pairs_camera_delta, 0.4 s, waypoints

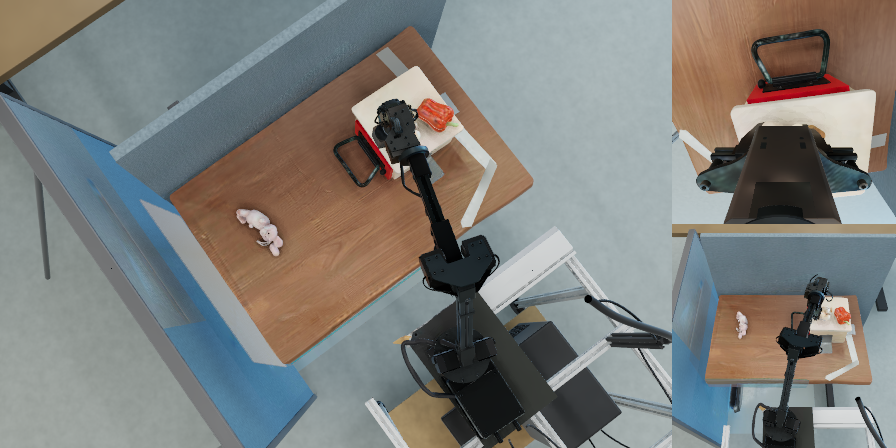R 101 -152 1322, 1 13 99, -45 -89 12, 31. Camera 1416, -1 -15 -99

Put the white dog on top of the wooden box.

position x=-1 y=+1 z=+8 rotation rx=-0.6 ry=+0.0 rz=+0.1 grip=+25
